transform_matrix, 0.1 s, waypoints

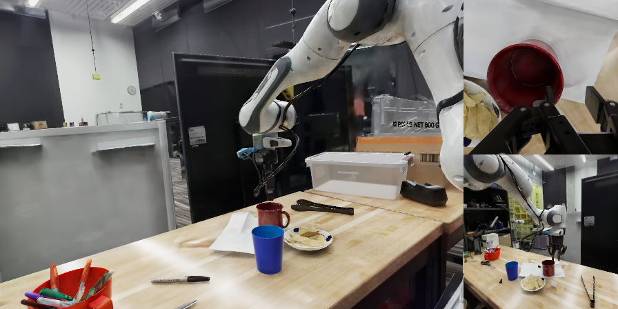R 599 -139 101, -9 7 -99, 75 -65 -11, 39. Camera -33 546 373, 76 -64 -13, -65 -76 -7
matrix: 0.652 0.753 -0.089 0.599 0.758 -0.649 0.071 -0.139 -0.005 -0.114 -0.993 0.101; gripper: 0.039

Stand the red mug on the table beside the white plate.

matrix: 0.640 0.762 -0.095 0.600 0.768 -0.635 0.079 -0.137 0.000 -0.124 -0.992 0.101; gripper: 0.040
